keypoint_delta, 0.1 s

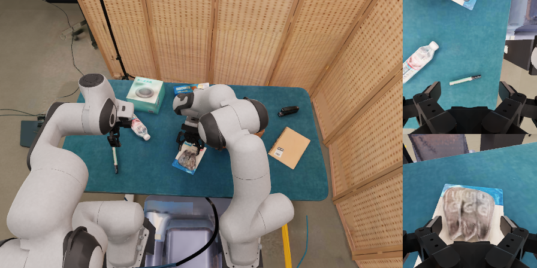R -38 1145 541, -19 69 -70, -96 2 28, 85. L -308 863 481, -2 100 0, 3 0 -100, 85. Camera 1174, 2 87 49, 100 -3 0

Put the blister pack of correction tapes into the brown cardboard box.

R502510490500505505499501502
